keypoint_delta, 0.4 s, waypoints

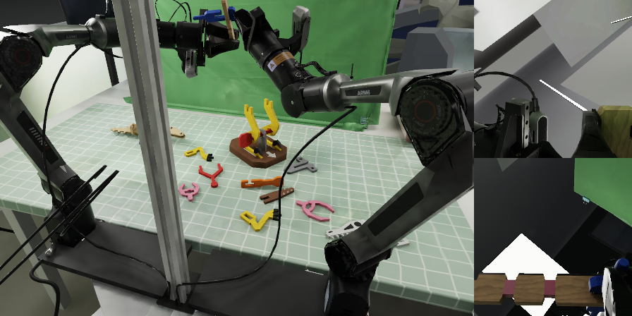R 10 89 674, -50 -49 71, 14 77 62, 7. L -8 144 730, 99 10 6, 1 -61 79, 24. Camera 531, 0 54 84, 100 0 0

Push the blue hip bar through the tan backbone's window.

R499499500500505504498495496 L501500499500515479501486517
